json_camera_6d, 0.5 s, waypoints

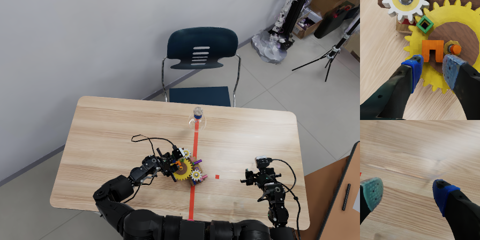R 318 214 1122, -11 -23 97, 99 -14 8, 50. L -19 202 1175, 46 15 88, 49 78 -39, 21. Camera 1249, 1 -44 -90
{"right": {"position": [0.318, 0.214, 1.122], "rotation": [-0.112, -0.963, -0.246, 0.987, -0.136, 0.081], "gripper": 0.050}, "left": {"position": [-0.019, 0.202, 1.175], "rotation": [0.739, -0.610, -0.286, 0.493, 0.779, -0.387], "gripper": 0.021}}

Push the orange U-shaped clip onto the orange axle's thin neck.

{"right": {"position": [0.318, 0.213, 1.121], "rotation": [-0.108, -0.963, -0.245, 0.988, -0.132, 0.083], "gripper": 0.050}, "left": {"position": [-0.020, 0.198, 1.175], "rotation": [0.732, -0.617, -0.289, 0.512, 0.778, -0.363], "gripper": 0.000}}
